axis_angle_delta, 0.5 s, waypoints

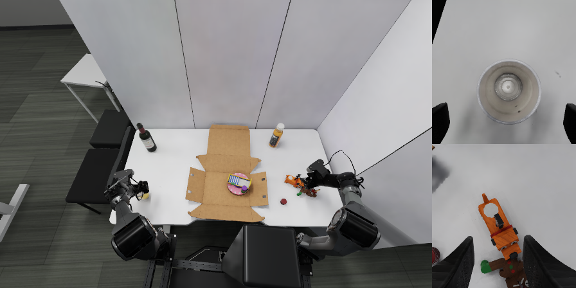R 303 -371 141, 44 31 -84, 57 -82 0, 41. L 222 454 135, 35 12 -93, 29 -96 -1, 99. Camera -83 47 1022, 55 3 -84, 3 -100 -1

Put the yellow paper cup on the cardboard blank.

right position: 0.0 0.0 0.0; rotation: -0.55 -0.07 -0.83 0.1; gripper: 4.1
left position: 0.8 0.0 -3.1; rotation: -0.87 0.02 0.49 0.8; gripper: 10.0
